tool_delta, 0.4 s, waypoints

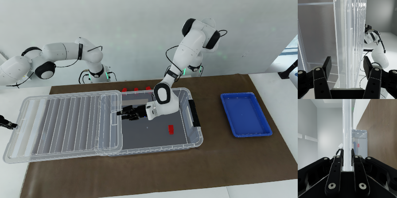R -740 854 362, 97 0 -25, 0 100 1, 18. L -167 859 430, -97 22 -10, -22 -98 -1, 59. Camera 1036, 0 84 54, 100 0 0

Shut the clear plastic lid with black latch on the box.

R500500499500500500483 L507497507499499498441
